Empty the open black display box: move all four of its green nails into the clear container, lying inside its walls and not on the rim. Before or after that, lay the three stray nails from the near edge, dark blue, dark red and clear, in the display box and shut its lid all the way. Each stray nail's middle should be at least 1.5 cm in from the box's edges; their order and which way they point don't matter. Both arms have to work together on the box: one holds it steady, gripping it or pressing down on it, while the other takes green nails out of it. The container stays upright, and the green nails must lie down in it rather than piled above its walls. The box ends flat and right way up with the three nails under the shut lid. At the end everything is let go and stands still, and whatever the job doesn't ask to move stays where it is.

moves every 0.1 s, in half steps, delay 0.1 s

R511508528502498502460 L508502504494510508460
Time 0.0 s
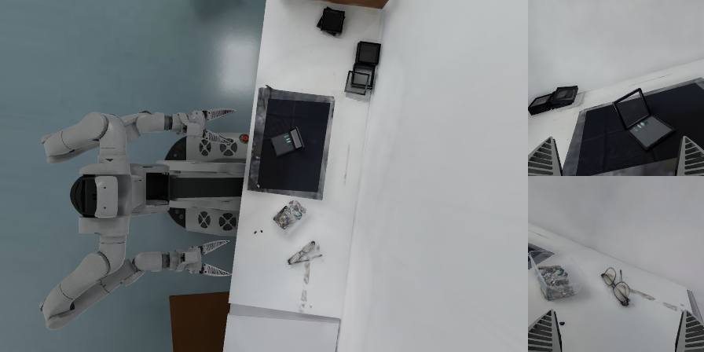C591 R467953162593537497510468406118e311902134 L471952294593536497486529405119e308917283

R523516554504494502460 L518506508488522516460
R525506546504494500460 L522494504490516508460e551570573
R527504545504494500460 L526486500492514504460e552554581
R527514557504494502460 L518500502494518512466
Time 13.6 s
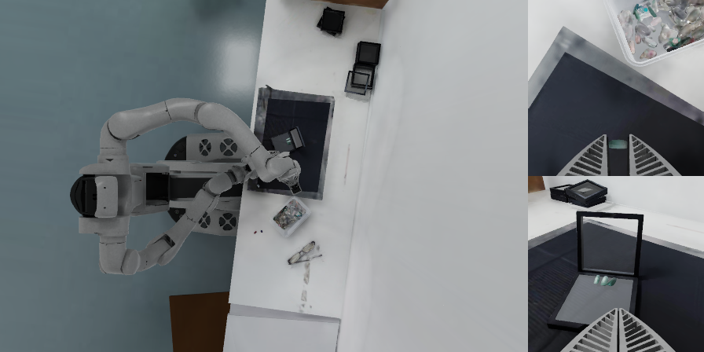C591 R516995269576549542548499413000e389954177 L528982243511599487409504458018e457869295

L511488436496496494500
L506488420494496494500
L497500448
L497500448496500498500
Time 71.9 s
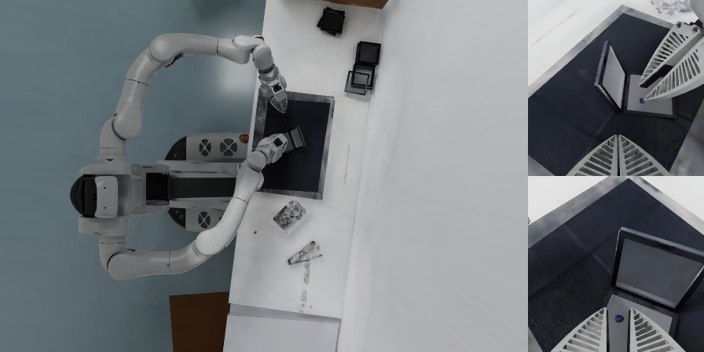C591 R521988283538586534566501425019e452894185 L521975312528579445411500455000e417877353

R471452429486504514500e509472470
R473480429486504512500e506490474
R465504427486504516500
R475504456494502510500
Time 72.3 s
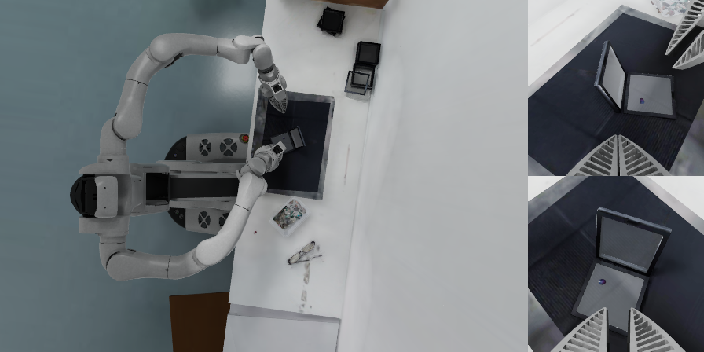C591 R515980270530592524564500423019e454889180 L521975312528579445411500455000e417877353

R483498456494502508500
R471500445490502512500
R467500433488504514500
R483500454492502508500
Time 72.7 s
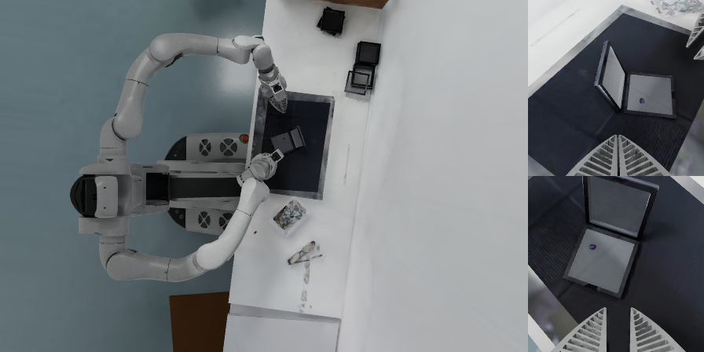C591 R509981260522596519562501422019e454887177 L521975312528579445411500455000e417877353

R483500454492502508500
R471502443490502512500
R469502429488504514500
R481498454492502510500e504466488
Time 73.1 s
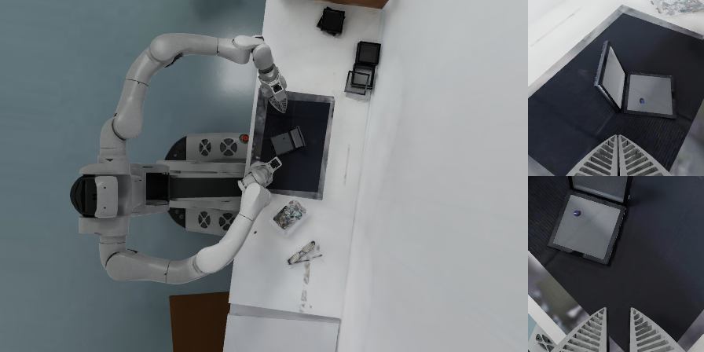C591 R504982250515598512561501421019e455885174 L521975312528579445411500455000e417877353

R481498454492502510500e504462490
R477492452492504510500
R473496447490504512500
R481500456492502508500
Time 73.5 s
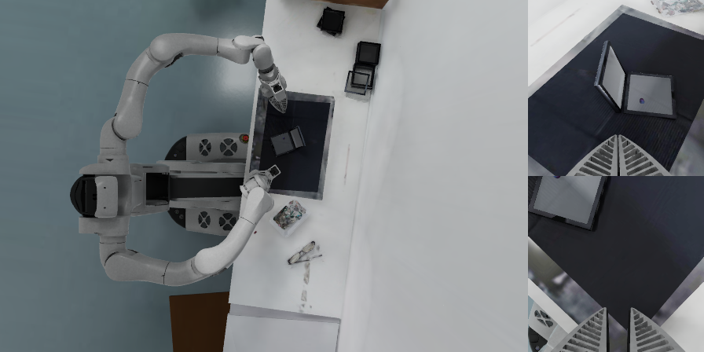C591 R498983240507600506559501419019e455881172 L521975312528579445411500455000e417877353

R489512472496500506500e502480494
R490522480e500484498
R498518488498500502500
R498516492
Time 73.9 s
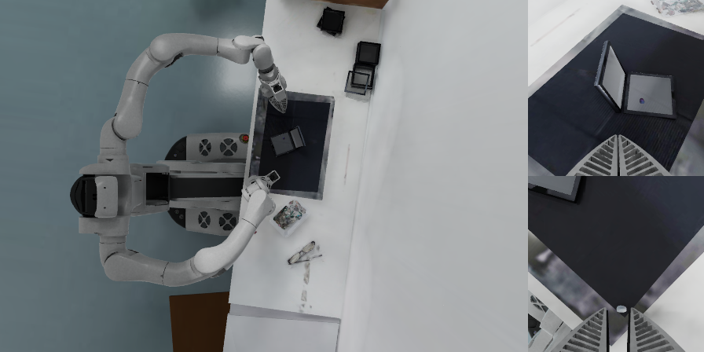C591 R496986234502600503559501419019e455879171 L521975312528579445411500455000e417877353

R494518490
R492518492498500502500
R494514494
R494512496
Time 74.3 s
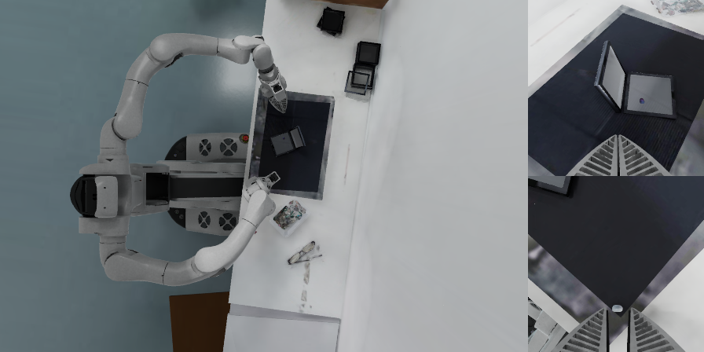C591 R495989233502600501558500419019e455880171 L521975312528579445411500455000e417877353

R494512494500500502500
R496512492e500492504
R496512492498502502500e500490504
hold
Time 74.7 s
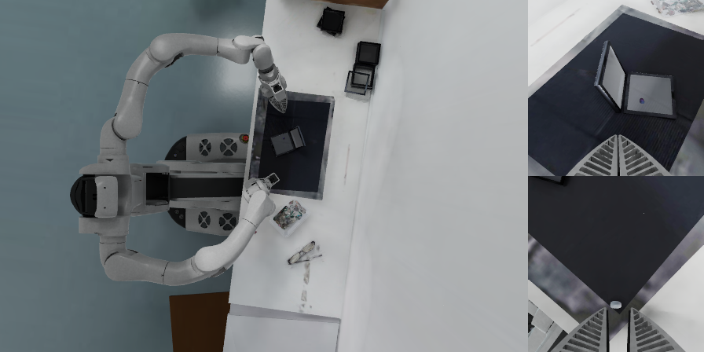C591 R494992231500600501558500419019e455880171 L521975312528579445411500455000e417877353

R500498506
R498498502
R496498502
R496498502
R496498502
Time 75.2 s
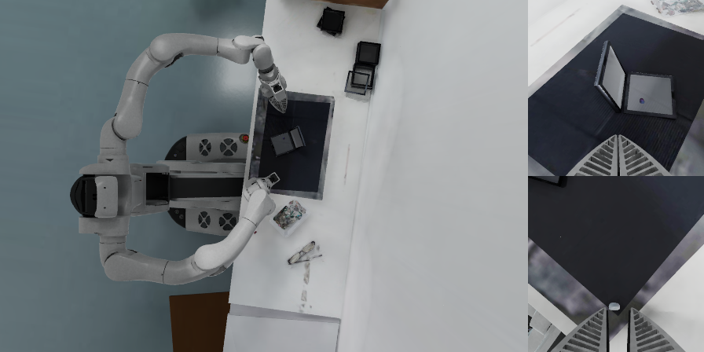C591 R495992231501600500558500419019e455880172 L521975312528579445411500455000e417877353

hold
hold
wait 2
R500512502
R500522502
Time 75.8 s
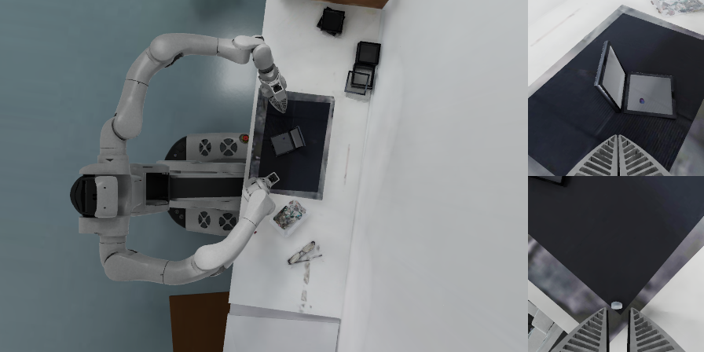C591 R494992231500600501558500418019e455880171 L521975312528579445411500455000e417877353

R500524502
R498520504
R498518504
R498518502
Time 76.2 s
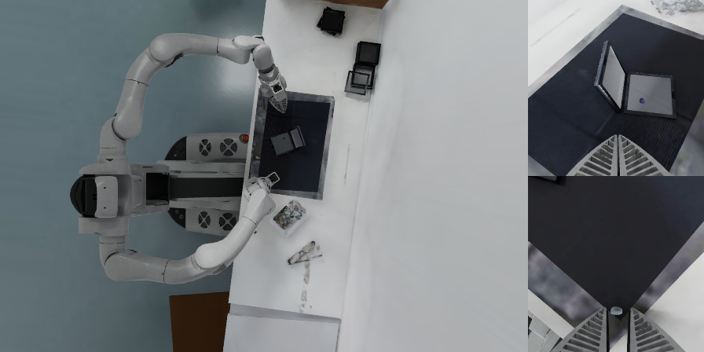C591 R495995232501600501558500418019e455882172 L521975312528579445411500455000e417877353

R498516502
R498514502
R498510502
R498510500
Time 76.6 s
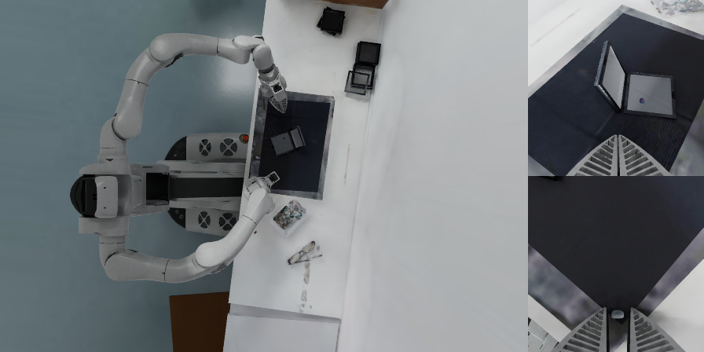C591 R494997232500600501558500418019e455883173 L521975312528579445411500455000e417877353

R500508500
R500508500
R498508500
R498510500e500494504
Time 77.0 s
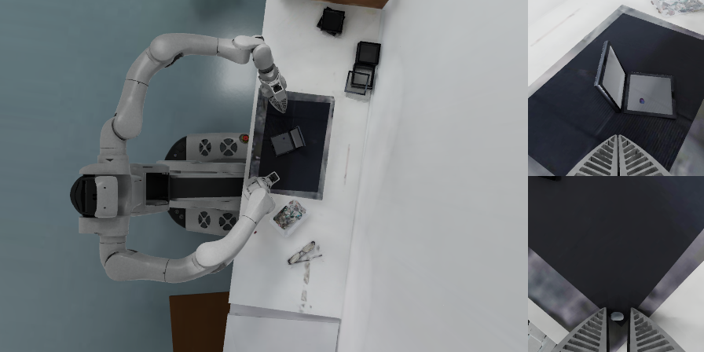C591 R495998232501600501558500418019e455884173 L521975312528579445411500455000e417877353

R498510500e500494506
R502502502
hold
R500504502
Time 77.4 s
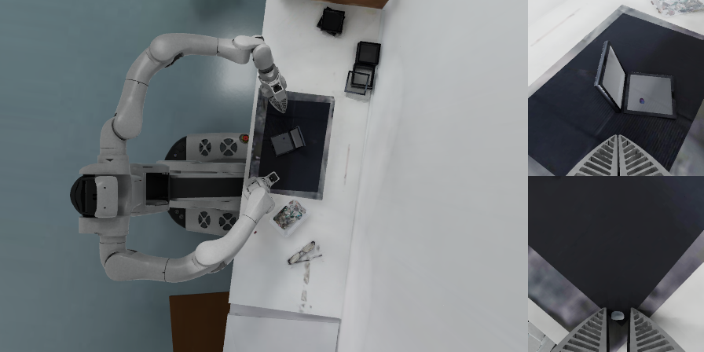C591 R494999232500600500558500419019e455883173 L521975312528579445411500455000e417877353

R500504502
R502504502
R502504502
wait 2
R500502502502500502494
R500502502504500502494
hold
R496502502
R496502502
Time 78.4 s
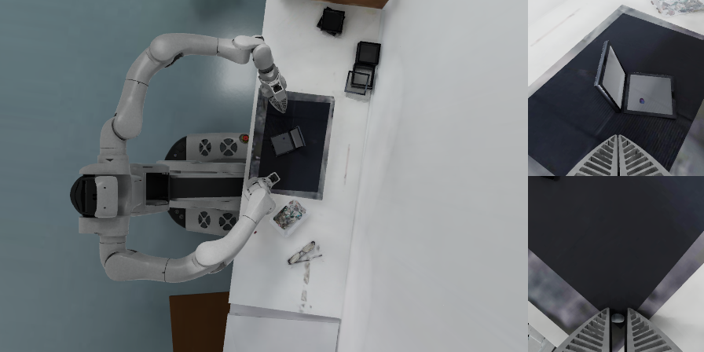C591 R495999232500600502558501418013e455883173 L521975312528579445411500455000e417877353

R496502502
R496502502
R496502500
R496502502
R496502502
R496502502500500502495
R496502502500500502495
R496502502
R494500502
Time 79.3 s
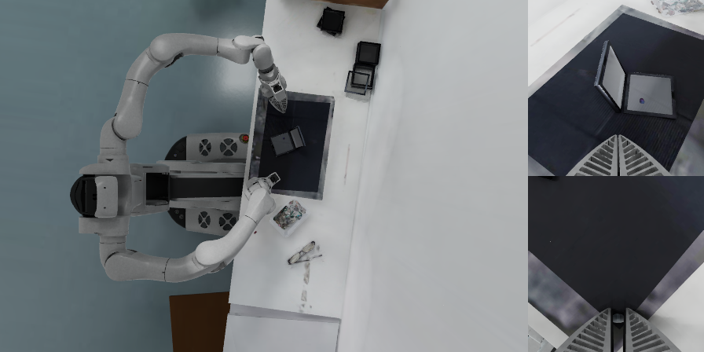C591 R495999232500600501558501418010e455883173 L521975312528579445411500455000e417877353

R494500502
R494502502
R494502502
R494500502
R494500502
R494500502
R494500502
R494502502
R494502502
R494500502
R496474508502498500500
R500448514
R519448538506498492500
R529466557510496488500
